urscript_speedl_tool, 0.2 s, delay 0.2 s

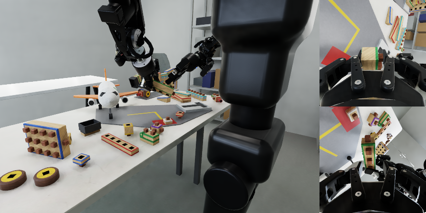R 42 113 765, -70 47 -54, 18 -61 -77, 50. L -20 135 749, 27 68 68, 36 -73 58, 44. Camera 296, 0 29 96, 100 0 0

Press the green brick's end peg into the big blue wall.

speedl(in_tool([-0.039, 0.021, -0.020, -0.02, -0.35, 0.22]), a=5) # right
rq_move(107) # right
speedl(in_tool([0.006, 0.021, -0.141, -0.13, -0.01, -0.32]), a=5) # left
rq_move(255) # left
